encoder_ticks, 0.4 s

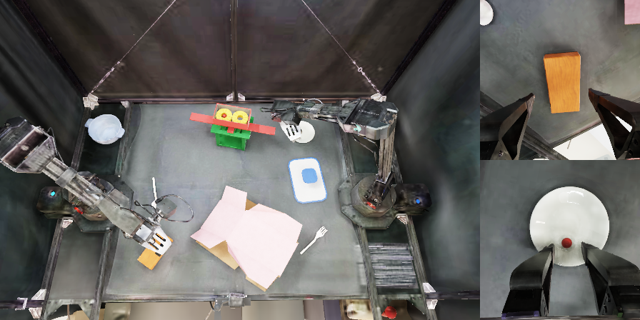R joints -37 23 13 -23 74 138, 278 -235 21, 13 -46 -88, -97 -26 0, 32. L joints -33 -10 43 1 59 -89, -142 259 73, 1 1 -100, -58 -81 -1, 69. Camera -308 4 1033, 42 -2 -91, -2 -100 1
1625,2305,2201,1781,2887,3619,32,1669,1933,2540,2057,2716,1031,69

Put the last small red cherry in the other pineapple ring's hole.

1617,2314,2217,1779,2887,3620,33,1669,1933,2540,2057,2716,1031,70
